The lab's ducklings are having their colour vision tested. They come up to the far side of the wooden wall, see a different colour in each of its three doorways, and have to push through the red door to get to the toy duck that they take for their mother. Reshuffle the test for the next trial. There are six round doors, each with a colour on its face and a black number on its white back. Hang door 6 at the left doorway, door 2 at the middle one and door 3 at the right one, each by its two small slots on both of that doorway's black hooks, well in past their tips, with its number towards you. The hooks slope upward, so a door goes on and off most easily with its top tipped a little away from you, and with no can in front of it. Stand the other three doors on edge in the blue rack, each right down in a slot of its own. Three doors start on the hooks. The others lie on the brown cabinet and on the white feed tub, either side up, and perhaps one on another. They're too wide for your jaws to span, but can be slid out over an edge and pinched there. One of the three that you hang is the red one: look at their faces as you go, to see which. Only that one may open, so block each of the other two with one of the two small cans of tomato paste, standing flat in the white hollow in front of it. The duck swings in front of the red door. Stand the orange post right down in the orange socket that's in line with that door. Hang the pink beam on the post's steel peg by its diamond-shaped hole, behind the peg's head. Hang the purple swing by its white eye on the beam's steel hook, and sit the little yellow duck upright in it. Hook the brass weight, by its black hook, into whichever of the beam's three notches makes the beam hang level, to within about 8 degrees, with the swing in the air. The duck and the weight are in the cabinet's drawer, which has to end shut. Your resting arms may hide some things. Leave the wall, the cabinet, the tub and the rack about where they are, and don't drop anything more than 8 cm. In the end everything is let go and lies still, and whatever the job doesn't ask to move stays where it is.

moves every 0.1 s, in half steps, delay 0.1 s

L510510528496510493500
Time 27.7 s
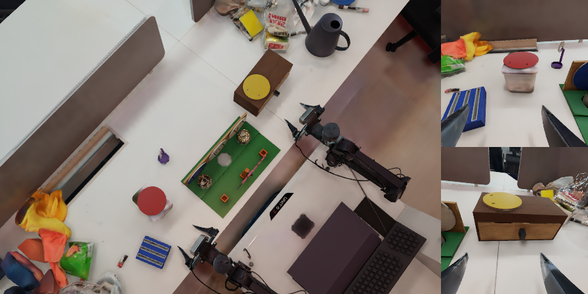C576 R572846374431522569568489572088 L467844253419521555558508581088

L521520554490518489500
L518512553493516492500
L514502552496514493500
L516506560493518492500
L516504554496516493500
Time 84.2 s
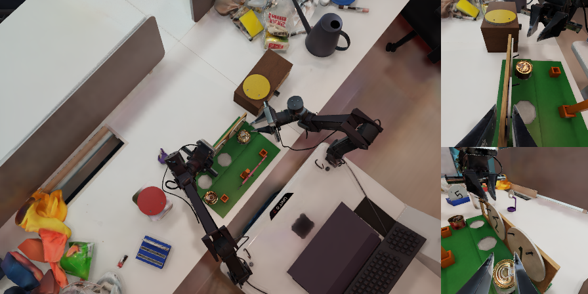C576 R529843357405518474474500597025 L492840333557551565576497435018

R498484551499502484500 L506498498500502494500
R498484551498500482500 L506500498
R498486549498500482500 L506500498
R498490551499500479500 L504502499
R498492551499500477500 L502504499
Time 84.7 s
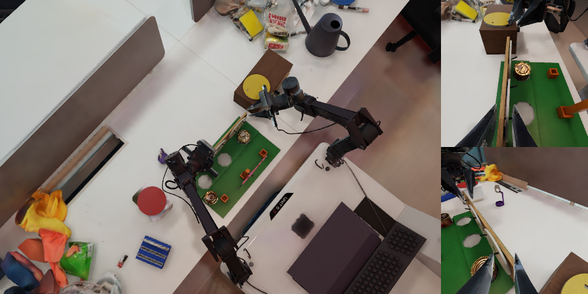C576 R527838371407530477477503597025 L493839333558550564576496435018

R499492553499500477500 L502504499
R501494552500502475500
R503496554500502475500
R503496554499502473500
R506498555500502470500
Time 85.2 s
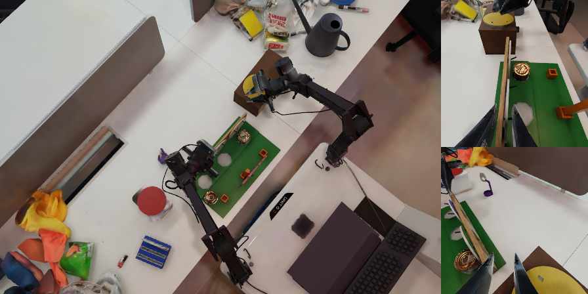C576 R525835386414546480480505598025 L493840333559549564575495435018

R507498552500502468500
R512502553501502466500
R514506552500502464500
R517508551500500462500
R519510549500500462500
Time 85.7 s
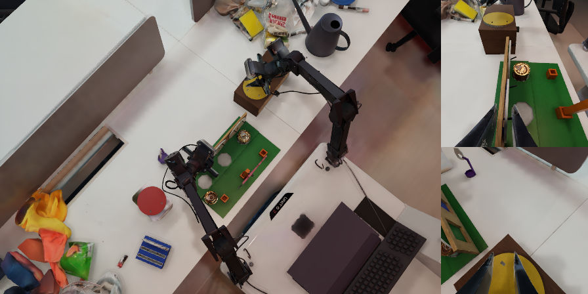C576 R525835401428567483484507598025 L493840333559549564576495435018

R519508525497500473500
R519510519498500475505
R517508524499500473500
R517510526501500472500
R515508507498500482500
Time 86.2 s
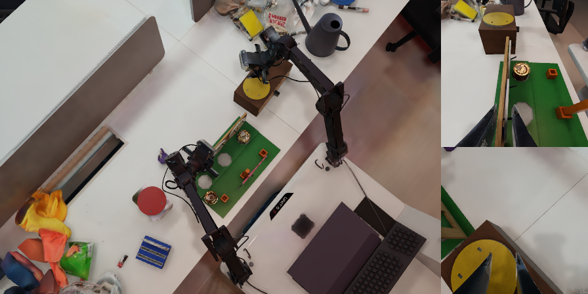C576 R528838412446583486486508599029 L493840333559549564576495435018

R511510496496500489500
R507510496498500494500
R505514496
R503514497499498496500
R502510499
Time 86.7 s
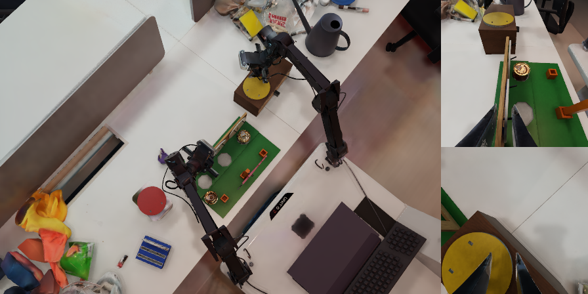C576 R529842412451586486487509599029 L493840333559549564576495435018

R502510499499498496500
R503510497
R503504497
R502498495
R502496495
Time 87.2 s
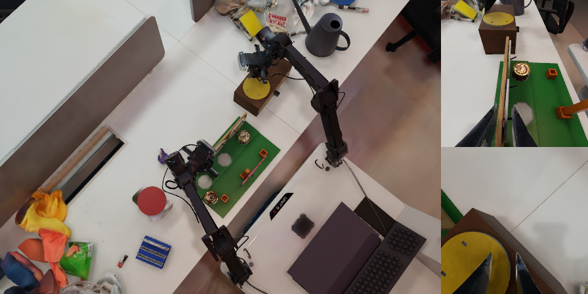C576 R529844413452587486487509599029 L493840333559549564575495435018

R502496495
R502496493
R500496494
R502496495
R502496495
R501496496
R499496498
R499496498
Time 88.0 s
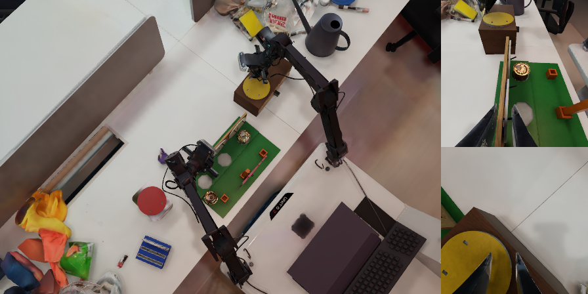C576 R530844412453587485486510599029 L493840333559549564575495435018

R497496499
hold
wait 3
R503504501502502499500
R505514502502504499500
R504518505
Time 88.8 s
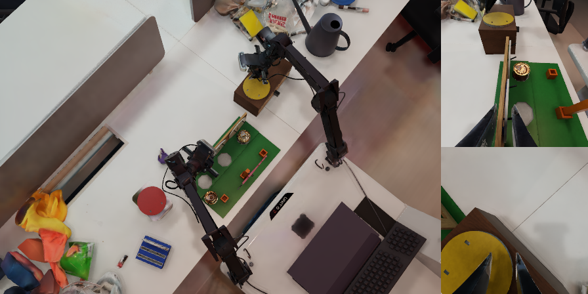C576 R530844412452587485486510599029 L493840333559549564575495435018

R500518506
R500514506
R499510504
R499510503
R497512503
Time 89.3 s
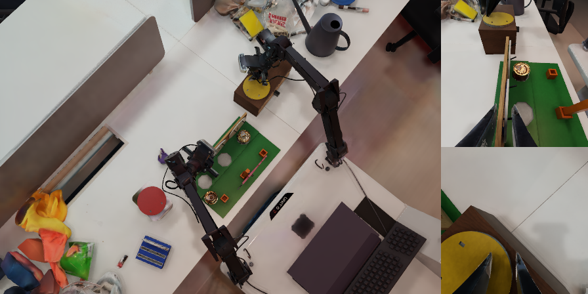C576 R530847412452586486487509599029 L493840333559549564575495435018

R499510504
R499510504
R501510504
R501510504
R501510504
R501510504
R501510504
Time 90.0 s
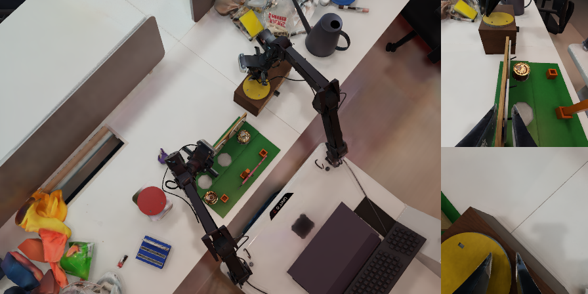C576 R529847412451586486487509599030 L493840333559549564575495435018

R500500500500500500500
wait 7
R507500502499500498500
R513498502501500496500
R513498494
R510500486
R511500482496500495500
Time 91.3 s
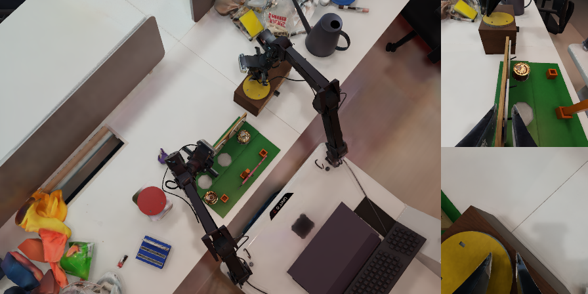C576 R530847411452587486488509599030 L493840333559549564575495435018

R511500482492502494500
R514498480485500493500
R516498480480500492500
R509500478485500494500
R504498475491500499500
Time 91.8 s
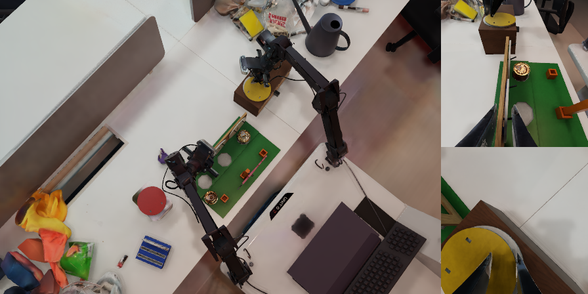C576 R532847408456588480488516598030 L493840333559549564575495435018

R505498477
R509498476
R509498476
R507498477
R504498482
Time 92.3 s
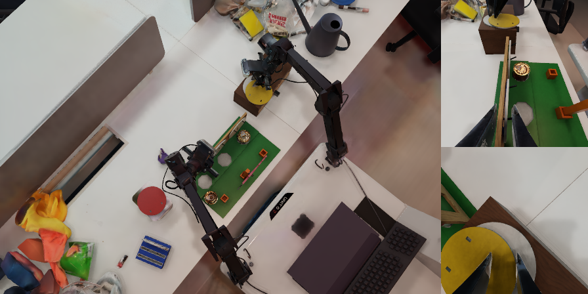C576 R534847405456587479488518598030 L493840333559549564575495435018

R505498484
R506498481
R507498483
R504498488
R504498492
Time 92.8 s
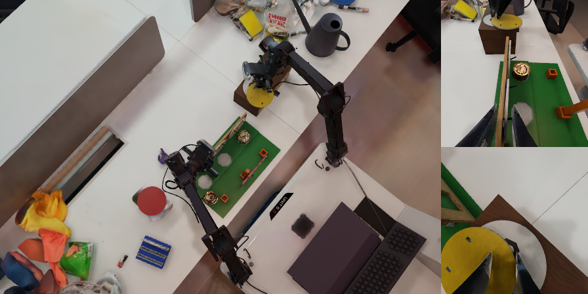C576 R535847402456587479488518598030 L493840333559549564575495435018

R504498492
R502498493
R502498493
R502498493
R502498495
hold
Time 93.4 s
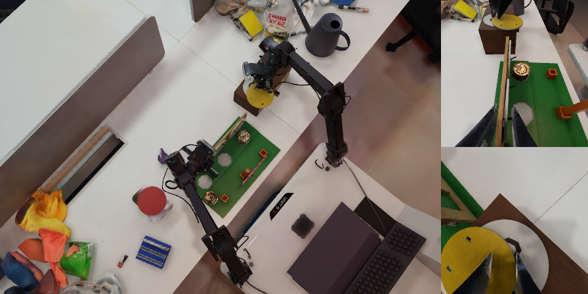C576 R535847401457587478489519598030 L493840333559549564575495435018

hold
hold
hold
R503472503515500507500
R508446506530498515500
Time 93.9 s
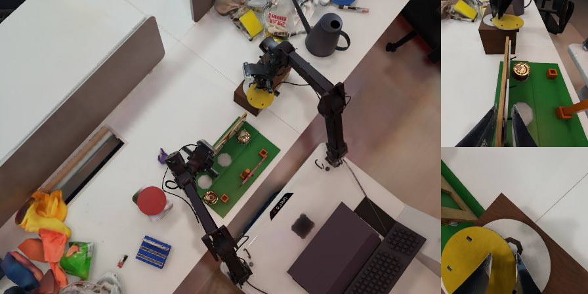C576 R535847401457587478489519598030 L493840333559549564575495435018

R519444506542496519500
R532464506545494521500
R537484502544490519508
R535484505544488519508
R530486502547486520512
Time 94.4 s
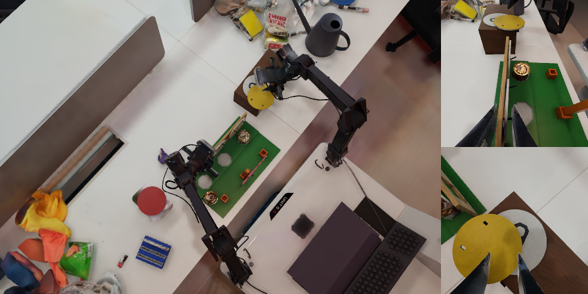C576 R544838397444583500482488598037 L493840333559549564575495435018

R530488502547486520508
R528492501545486521510
R525492500545484521507
R522494497544484519509
R520494497546484518506
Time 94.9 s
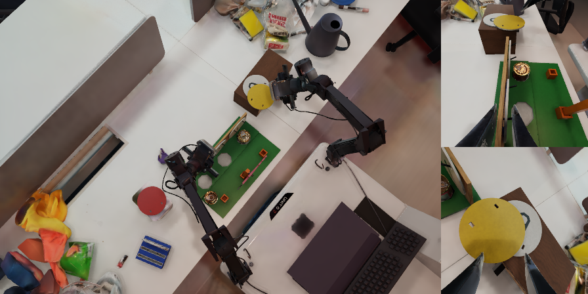C576 R552838393433572516477459588051 L493840333559549564575495435018

R518496496546482518508
R518498496546482518505
R515498495546482516508
R513498495548482516506
R511498496548482516510
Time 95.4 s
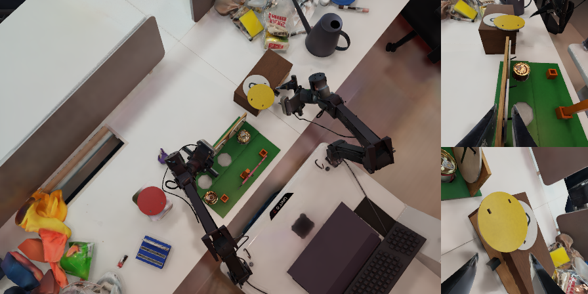C576 R557841389422556526473431568064 L493840333559549564575495435018

R508498497545484514508
R503492503533490510500
R501492504533490510500
R501494502537488511500
R501496502532490508500
